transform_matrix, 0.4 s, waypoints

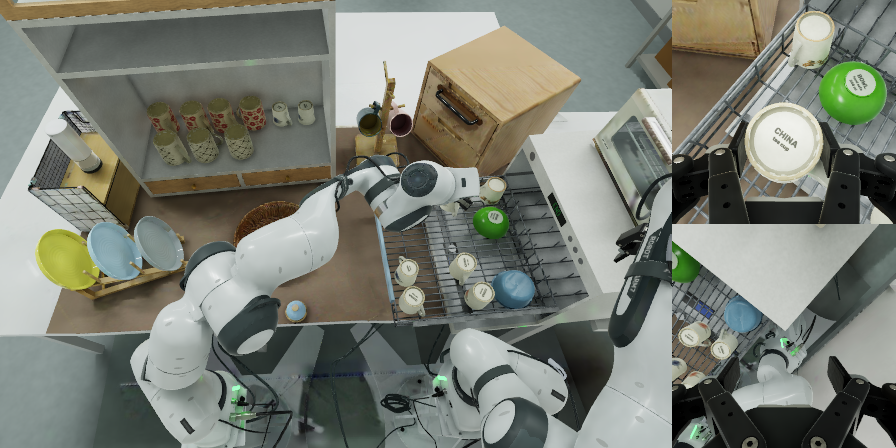R 137 -585 431, -1 0 -100, -73 -68 1, 88. L 455 -338 263, 41 -51 -76, -78 -62 0, 55. Camera -89 18 1090, 49 -2 -87, -5 -100 0
right matrix: 0.683 -0.730 -0.006 0.137 -0.731 -0.683 -0.003 -0.585 -0.002 0.007 -1.000 0.431; gripper: 0.088
left matrix: 0.472 -0.782 0.408 0.455 -0.594 -0.624 -0.507 -0.338 0.651 -0.003 -0.759 0.263; gripper: 0.055

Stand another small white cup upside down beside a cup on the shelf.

right matrix: 0.683 -0.730 -0.007 0.136 -0.730 -0.683 -0.004 -0.585 -0.002 0.007 -1.000 0.431
left matrix: 0.583 -0.647 0.491 0.544 -0.496 -0.762 -0.416 -0.182 0.643 -0.001 -0.766 0.263; gripper: 0.014
